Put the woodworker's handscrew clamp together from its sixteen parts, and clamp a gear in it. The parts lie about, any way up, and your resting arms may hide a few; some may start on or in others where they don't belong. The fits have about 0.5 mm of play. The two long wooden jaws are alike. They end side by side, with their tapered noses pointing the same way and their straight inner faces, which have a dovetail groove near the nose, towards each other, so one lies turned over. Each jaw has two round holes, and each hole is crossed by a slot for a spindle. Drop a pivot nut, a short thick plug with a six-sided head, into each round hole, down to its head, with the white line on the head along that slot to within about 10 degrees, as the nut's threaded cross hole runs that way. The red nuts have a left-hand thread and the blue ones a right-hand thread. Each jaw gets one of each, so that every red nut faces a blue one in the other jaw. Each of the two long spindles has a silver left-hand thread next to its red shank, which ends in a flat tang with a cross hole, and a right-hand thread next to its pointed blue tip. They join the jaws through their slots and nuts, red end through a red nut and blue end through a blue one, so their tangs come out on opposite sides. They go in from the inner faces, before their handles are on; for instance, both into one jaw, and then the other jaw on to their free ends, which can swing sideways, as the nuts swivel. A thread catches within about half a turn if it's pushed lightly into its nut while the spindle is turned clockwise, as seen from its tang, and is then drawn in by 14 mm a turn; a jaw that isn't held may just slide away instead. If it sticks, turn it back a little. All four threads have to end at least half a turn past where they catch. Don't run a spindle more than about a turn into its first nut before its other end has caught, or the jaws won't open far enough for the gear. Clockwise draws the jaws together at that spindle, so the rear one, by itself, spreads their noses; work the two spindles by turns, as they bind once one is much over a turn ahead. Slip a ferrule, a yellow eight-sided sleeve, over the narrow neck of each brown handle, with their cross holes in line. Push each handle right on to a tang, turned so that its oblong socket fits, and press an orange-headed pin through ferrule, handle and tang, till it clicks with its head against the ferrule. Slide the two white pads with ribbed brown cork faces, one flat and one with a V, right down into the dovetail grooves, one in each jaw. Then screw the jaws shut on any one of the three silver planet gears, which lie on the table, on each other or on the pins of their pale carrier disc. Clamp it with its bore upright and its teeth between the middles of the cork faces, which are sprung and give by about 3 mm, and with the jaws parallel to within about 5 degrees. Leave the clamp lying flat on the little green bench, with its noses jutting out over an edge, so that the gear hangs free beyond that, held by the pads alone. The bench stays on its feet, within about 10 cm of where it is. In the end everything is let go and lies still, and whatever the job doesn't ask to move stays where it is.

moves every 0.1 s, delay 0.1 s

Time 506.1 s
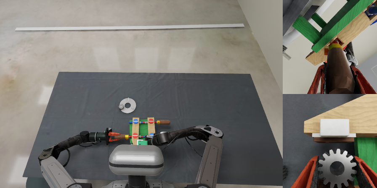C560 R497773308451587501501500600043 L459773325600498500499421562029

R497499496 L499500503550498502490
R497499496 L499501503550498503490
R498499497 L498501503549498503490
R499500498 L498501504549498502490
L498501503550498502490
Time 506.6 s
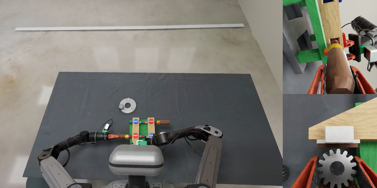C560 R497773307451587500501500600043 L459774325600499500498404471029

L498501503549498502490
L498500502549498502490
L499500502550498502490
L499500502550498502490
L498500502549498502490
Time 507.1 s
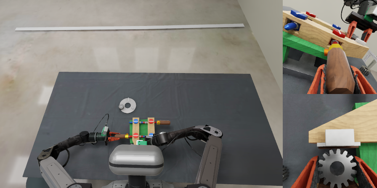C560 R497773307450587501501500600043 L459774326600499500499469405029

L499500501527499501490
L499500501506499501490
hold
hold
hold
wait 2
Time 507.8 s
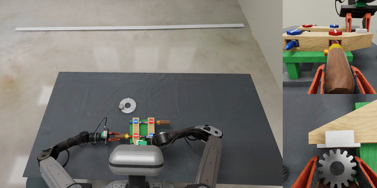C560 R497773307451587501501500600043 L459774326600499500500502400029

hold
hold
hold
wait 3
L499501501518499501490
L499500501536499501490
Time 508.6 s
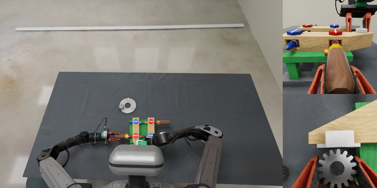C560 R497773307451587501501500600043 L459774326600499500501508400029

L499501500523500501490
L499500501505500500469
L499500501501500500469
L499500500501500500469
R499499500499500501516 L499500500500500500519
